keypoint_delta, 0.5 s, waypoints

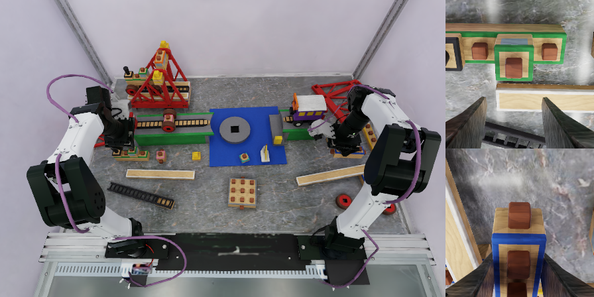R 396 770 418, -13 99 -8, 8 9 99, 31. L -362 741 434, 0 94 35, 100 1 -2, 39. Camera 850, -3 87 49, 100 3 0

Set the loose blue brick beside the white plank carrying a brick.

R503526491492503534485494509 L500500500496500500505500500
